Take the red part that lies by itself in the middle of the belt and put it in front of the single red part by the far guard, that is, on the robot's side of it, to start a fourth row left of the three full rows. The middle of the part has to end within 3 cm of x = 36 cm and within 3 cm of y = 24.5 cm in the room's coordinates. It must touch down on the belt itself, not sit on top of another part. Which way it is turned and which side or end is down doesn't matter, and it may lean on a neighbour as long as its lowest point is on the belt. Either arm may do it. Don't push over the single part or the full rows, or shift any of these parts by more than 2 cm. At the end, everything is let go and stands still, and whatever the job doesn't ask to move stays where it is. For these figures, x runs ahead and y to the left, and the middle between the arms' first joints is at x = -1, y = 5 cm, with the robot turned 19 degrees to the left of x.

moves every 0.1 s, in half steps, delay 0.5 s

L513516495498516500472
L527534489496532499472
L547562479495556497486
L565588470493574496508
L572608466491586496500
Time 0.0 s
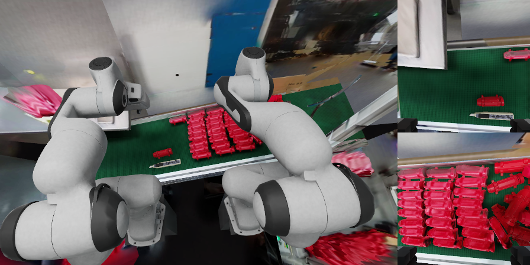C563 R537703382499600500599501512079e550618267 L422702374499600502599501510078e435618257

L574616466491590494500
L570620467489592496500
L566620468489592496500
L559622471488592498500
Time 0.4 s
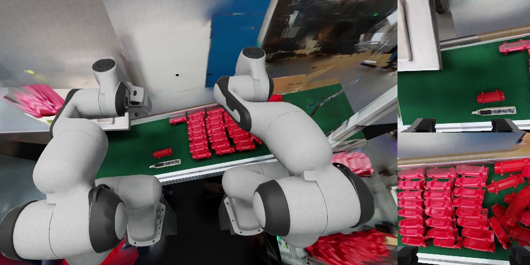C563 R537703382499600500599501512078e550618267 L426706372500600500599500489050e433617258

L555624472488592498500
L548628473488592498500
L544632472486592499500
L533628476488586500500
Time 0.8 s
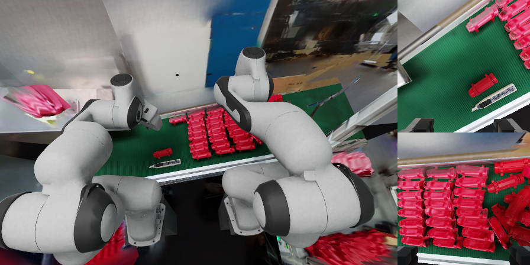C563 R537703382499600500599501512078e550618267 L436719367501600497588498452050e429616261

L525622478488580500500
L513602484489558502500
L504584489491540502500
L499556494495524503500
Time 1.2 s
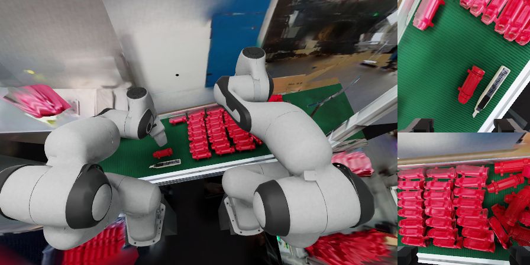C563 R537703382499600500599501512078e550618267 L445737362501600493553493415050e427613275

L498534500498514502500
L500518502498510502500
L499510504500508500500
L499508504500506500500
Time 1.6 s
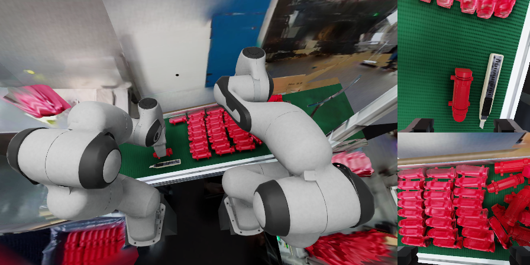C563 R537703382499600500599501512078e550618267 L448751359498599488524489403050e430611291

L499508504
L500508502
L500510502
L500508502
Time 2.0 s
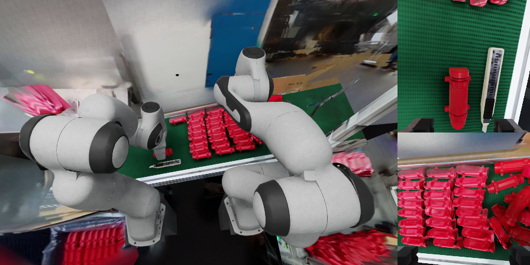C563 R537703382499600500599501512078e550618267 L448754358498599488520488403050e432611297

L500506502
L500504502
hold
hold
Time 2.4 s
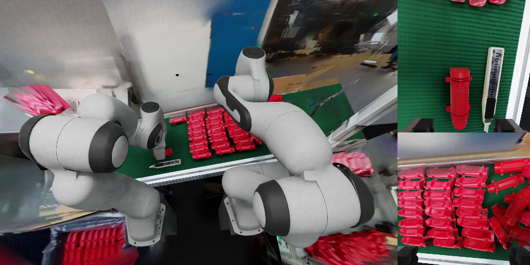C563 R537703382499600500599501512078e550618267 L448754359498599488518489402050e432611298

hold
hold
hold
hold
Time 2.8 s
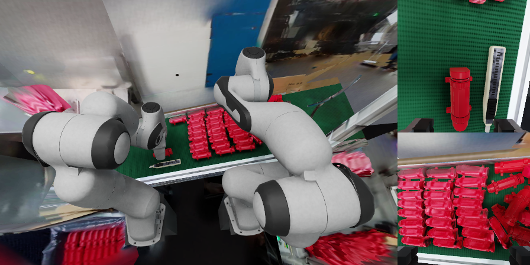C563 R537703382499600500599501512078e550618267 L448755359497599487517488402050e432611300

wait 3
L499526496506500499500
L497548493511498498500
L496554489511498498500
L493566482506498499500
L495564485504498499500
L496558489504498499500
L498552489504498499500
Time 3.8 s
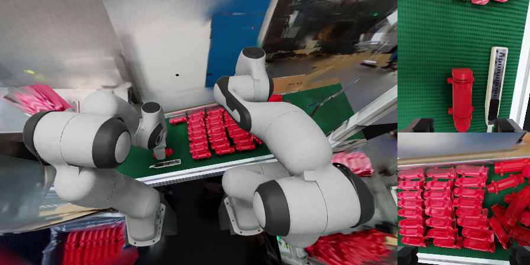C563 R537703382499600500599501512078e550618267 L448756360498600491517492402050e433612302

L502544490
L500538492504498499500
L495528495
L495524497
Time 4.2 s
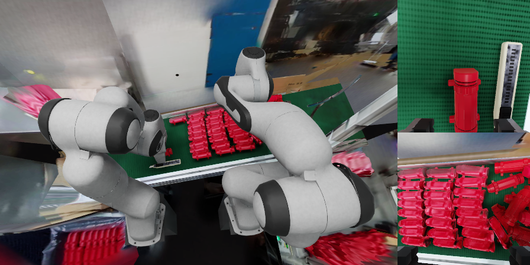C563 R537703382499600500599501512078e550618267 L447764359499600496518496402050e437614311

L495524497
L496524497
L498522500
L498518500
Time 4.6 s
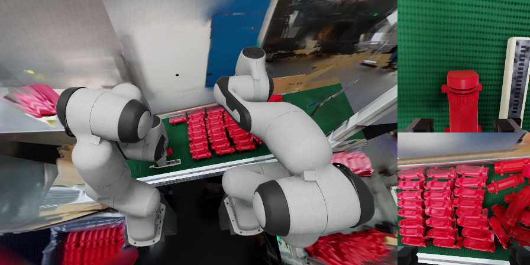C563 R537703382499600500599501512078e550618267 L448769358499600499517499401050e441617320

L498514502
L500510502
L499508504
L499506504
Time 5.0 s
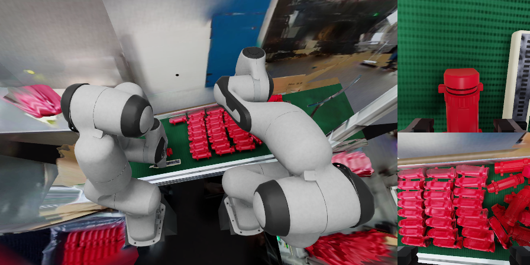C563 R537703382499600500599501512078e550618267 L448771358499600499517499401050e441619323

L498506502
L498506502
L498504500
hold
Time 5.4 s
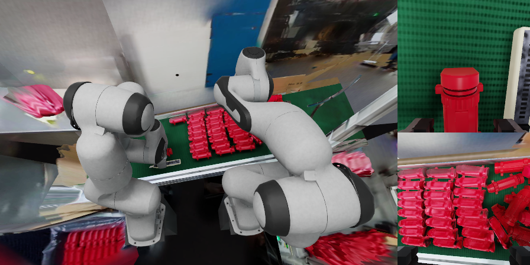C563 R537703382499600500599501512078e550618267 L448772358499600499517499401050e441619325

hold
hold
hold
hold
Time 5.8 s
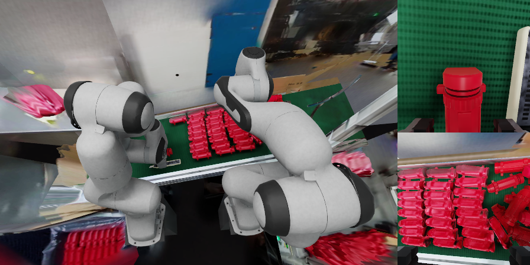C563 R537703382499600500599501512078e550618267 L447773358500600499518499402050e441620326

L502498500500500500495
L502498500500500500495
L502498500500500500493
L502498500500500500493
L500498498500500500495
L500498498500500500493
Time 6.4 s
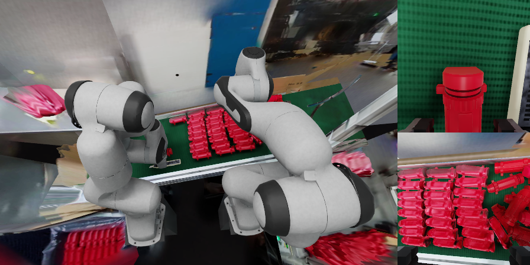C563 R537703382499600500599501512078e550618267 L447773358500600498518499402048e441620327

L500498498500500500493
L500498498500500500493
L500498498500500500493
L500498498500500500495
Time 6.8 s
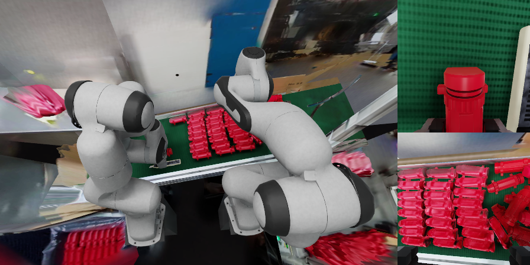C563 R537703382499600500599501512078e550618267 L447773358500600499518499402034e441620327

L500498498500500500495
L502476502500500500506
L502454509
L515426536504502501500
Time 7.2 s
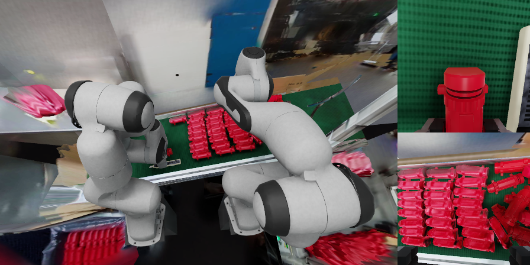C563 R537703382499600500599501512078e550618267 L447773358500600499518499402029e441620327

L528402563506502501500
L545400579508502500500
L555412582508500500500
L549432573508500500500
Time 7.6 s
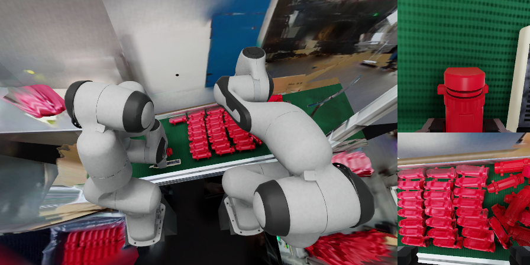C563 R537703382499600500599501512078e550618267 L447773358500600498518498402029e441619324

L540460573506500501500
L536480577505500503500
L534492574503500505500
L533516568
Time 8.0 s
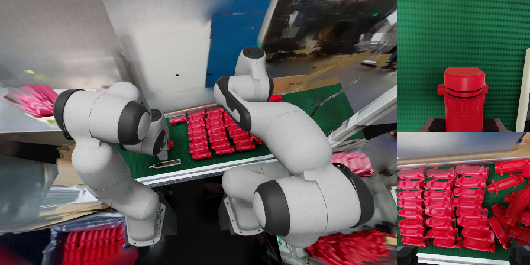C563 R537703382499600500599501512078e550618267 L452762369499600502516502401029e440615315

L531536557499498506500
L525550546497498505500
L521552537497496505500
L514548531497496504500
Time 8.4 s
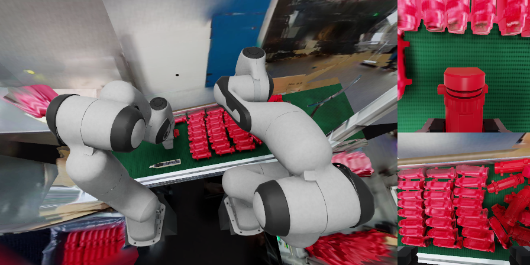C563 R537703382499600500599501512078e550618267 L458755380501600507514507401029e440614313

L509542526
L506536522
L502532521
L498528520
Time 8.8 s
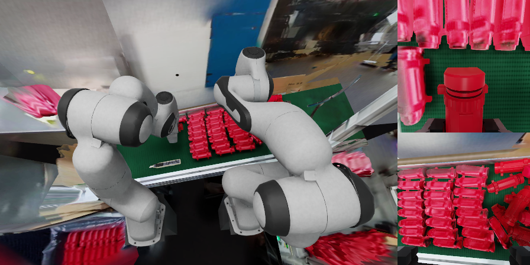C563 R537703382499600500599501512078e550618267 L463758386499600507512507401029e443617318

L494522517
L494522517
L495522515
L495520515
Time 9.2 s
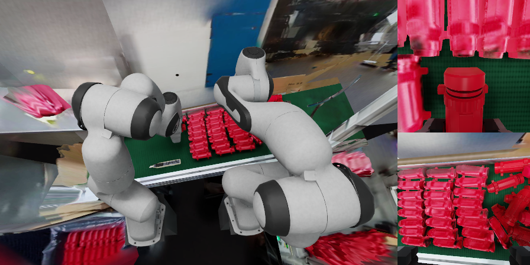C563 R537703382499600500599501512078e550618267 L465762388499600506513506401029e447619323

L493516513
L493514513
L493510513
L493508513
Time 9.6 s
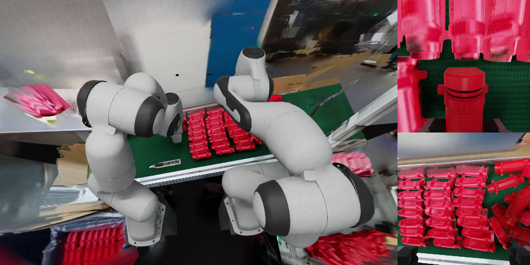C563 R537703382499600500599501512078e550618267 L465764389498600506513506401029e449621326

L491508513
L492508511
L494508507
L497506504
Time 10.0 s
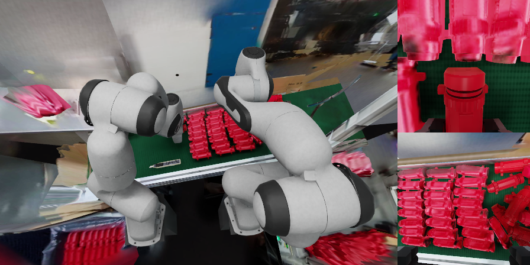C563 R537703382499600500599501512078e550618267 L466766389498600506513506401029e449622327

hold
hold
L502496498
L500496498
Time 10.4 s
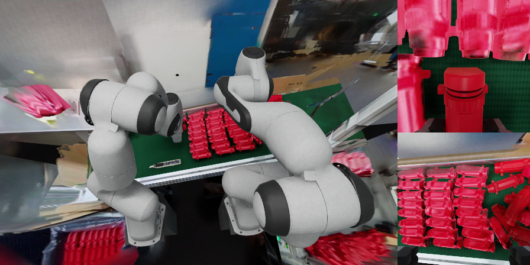C563 R537703382499600500599501512078e550618267 L464766390498600506514507401029e449622328

L500496498
L500496498
L500496498
L500496498
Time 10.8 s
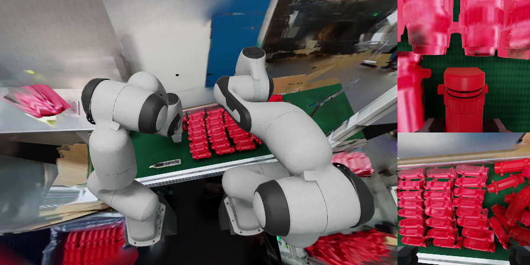C563 R537703382499600500599501512078e550618267 L465767391498600506514507401029e449623329

L500496498
L500496498500500500514
L500496498500500500507
L500496498
L500496498500500500495
L500496498500500500505
L500496498
L500496498
L500496498
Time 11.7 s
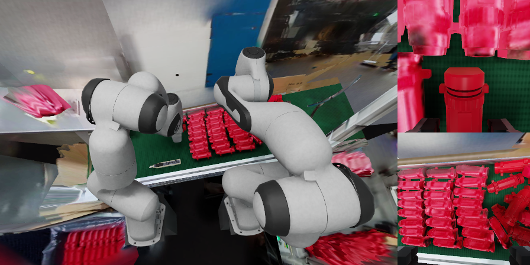C563 R537703382499600500599501512078e550618267 L465767391498600506514507401030e449623329

L501482496
L501468494
L502432488
L500400482
L497378473
L497368465
L496390460
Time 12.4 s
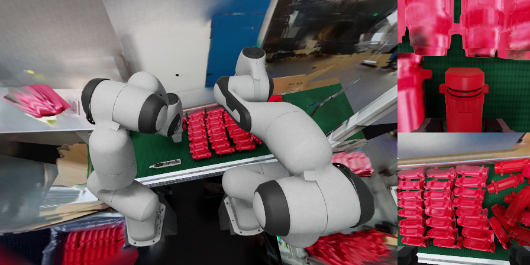C563 R537703382499600500599501512078e550618267 L465766391499600507514507401034e449622327

L494418460
L492456468498496502540
L491486474498496502540
L491502482497496504531
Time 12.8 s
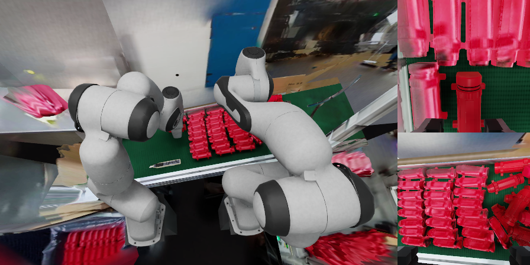C563 R537703382499600500599501512078e550618267 L466755392498600507512507401034e445618319

L493508486497496504509
L494508491
L494506491
L495506493
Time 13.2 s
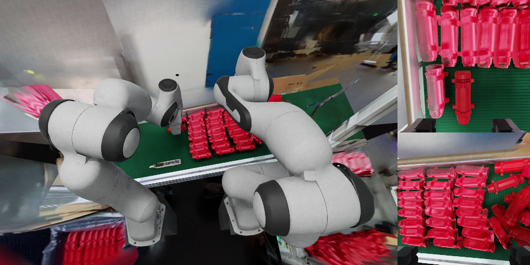C563 R537703382499600500599501512078e550618267 L466741388499600508513508401069e437612306

L497504495
hold
hold
hold
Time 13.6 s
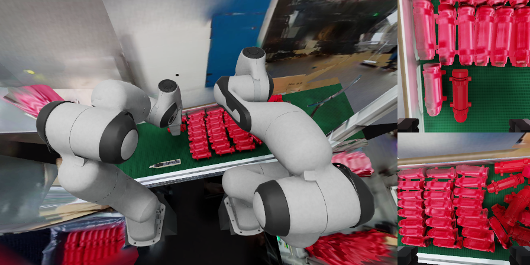C563 R537703382499600500599501512078e550618267 L466742387499600507513507401076e436612305

hold
hold
hold
hold
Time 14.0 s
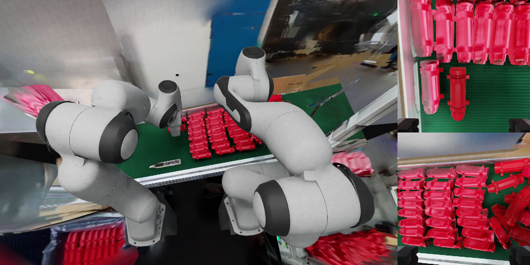C563 R537703382499600500599501512078e550618267 L465742387498600506514507401076e436612305

hold
hold
hold
hold
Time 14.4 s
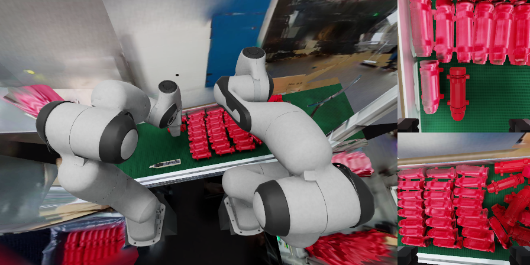C563 R537703382499600500599501512078e550618267 L465742387498600506514507401076e436612305

hold
hold
hold
hold
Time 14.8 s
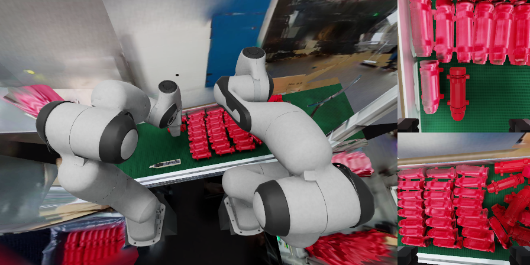C563 R537703382499600500599501512078e550618267 L465742387498600506514507401076e436612305

done
